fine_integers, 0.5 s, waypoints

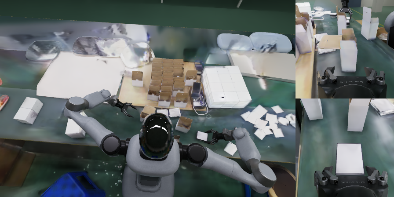R 231 -441 31, 13 59 -80, 98 -20 1, 84. L 375 170 85, -23 -85 -47, -97 26 0, 78. Camera -184 28 1355, 49 3 -87, 8 -100 1
23097,-44069,3079,-20587,-16761,-6917,8406,37513,17027,8506,13113,-17106,7856,7758

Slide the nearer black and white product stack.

23106,-44069,3097,-20580,-16763,-6918,6490,37295,15930,8136,13099,-17094,7901,7819
